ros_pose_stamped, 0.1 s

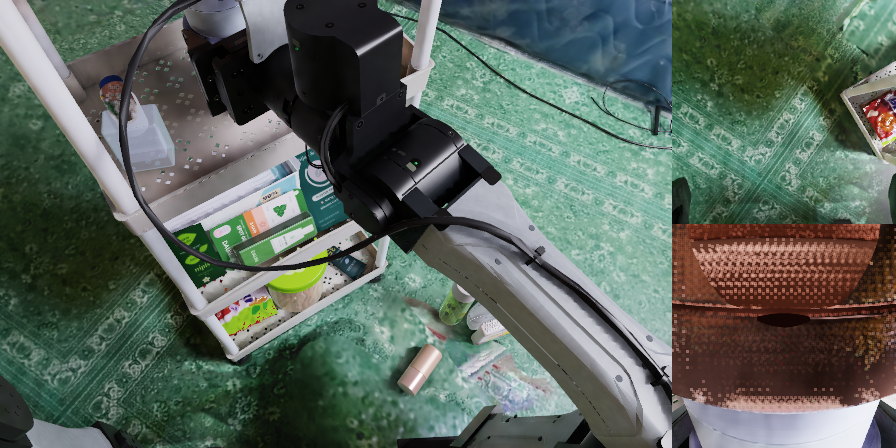R 353 48 641, 82 57 -9, 57 -82 1, 76. L 269 395 489, 46 -1 -89, 2 -100 2, 98. Camera -35 -34 945, 49 -2 -87, -4 -100 0
right_pose: {position: {x: 0.3531, y: 0.0483, z: 0.6410}, orientation: {x: -0.703, y: -0.225, z: -0.645, w: 0.198}}
right_gripper: {position: 0.0758}
left_pose: {position: {x: 0.2695, y: 0.3952, z: 0.4889}, orientation: {x: 0.972, y: 0.010, z: 0.236, w: 0.007}}
left_gripper: {position: 0.0981}

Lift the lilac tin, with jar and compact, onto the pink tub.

right_pose: {position: {x: 0.3462, y: 0.0410, z: 0.6549}, orientation: {x: -0.694, y: -0.212, z: -0.656, w: 0.206}}
right_gripper: {position: 0.0656}
left_pose: {position: {x: 0.2695, y: 0.3952, z: 0.4891}, orientation: {x: 0.972, y: 0.011, z: 0.236, w: 0.007}}
left_gripper: {position: 0.0982}
